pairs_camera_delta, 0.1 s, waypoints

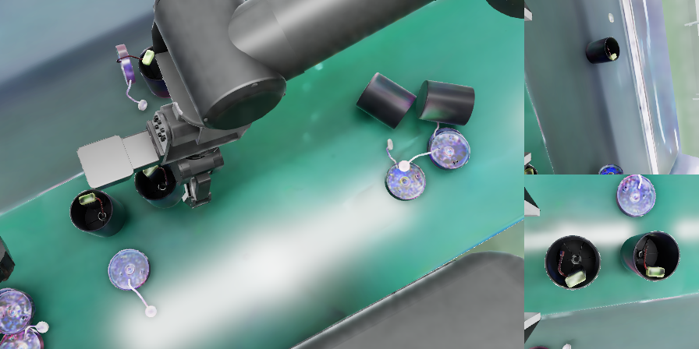R -115 -12 712, -28 23 93, -39 -92 11, 87. L -371 78 617, -18 -65 74, 98 -19 8, 107. Camera 786, 0 -23 -97

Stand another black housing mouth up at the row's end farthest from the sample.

R: position x=+53 y=-17 z=+5 rotation rx=+8.3 ry=-4.9 rz=-18.2 grip=+1
